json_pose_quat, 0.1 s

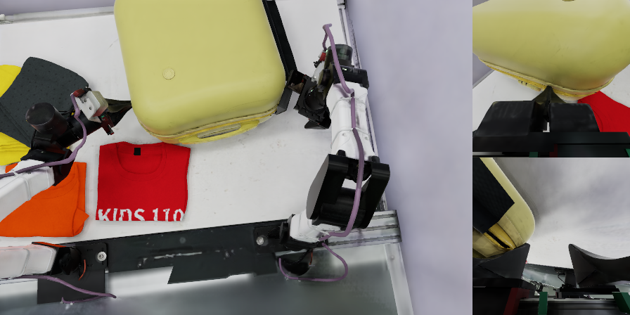R 325 -342 85, 21 23 -95, -42 -86 -30, 88. L 382 87 143, 53 -83 -17, -85 -52 -8, 0. Camera 66 -159 885, 20 -2 -98, -10 -100 0
{"right": {"position": [0.325, -0.342, 0.085], "rotation": [0.139, -0.961, 0.228, -0.077], "gripper": 0.088}, "left": {"position": [0.382, 0.087, 0.143], "rotation": [0.287, 0.655, -0.394, 0.577], "gripper": 0.000}}

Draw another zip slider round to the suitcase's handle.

{"right": {"position": [0.326, -0.342, 0.086]}, "left": {"position": [0.369, 0.097, 0.122], "rotation": [0.293, 0.683, -0.388, 0.546]}}
